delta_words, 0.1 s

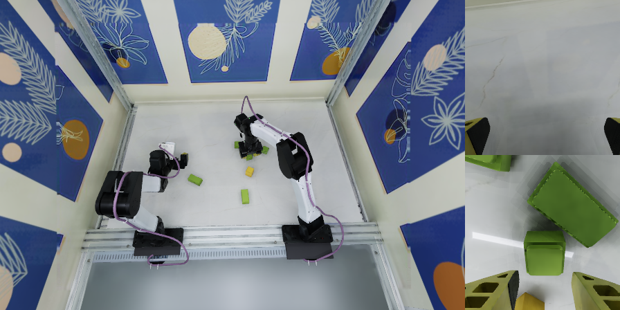R 74 932 539, 1 100 -2, 97 -1 24, 41. L -292 901 539, 8 49 87, 99 4 -12, 93. Camera 965, -1 86 51, 100 1 0

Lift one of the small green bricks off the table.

R down 17 away 2 tipaway 1 ccw 1 close 1 L right 0
